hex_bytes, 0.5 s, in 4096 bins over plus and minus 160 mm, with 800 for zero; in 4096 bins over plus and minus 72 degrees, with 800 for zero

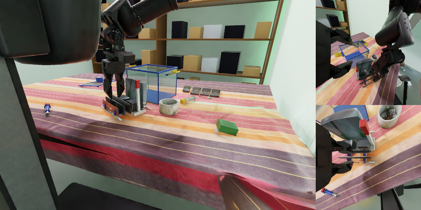R -195 240 697, -9 99 10, -75 0 -66, 30. L -215 7 838, 74 68 -3, -65 70 -28, 64. Camera 321, 0 38 93, 100 0 0

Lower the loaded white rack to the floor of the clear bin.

7EF7F779C7FD8058029B48008008008008008004E8
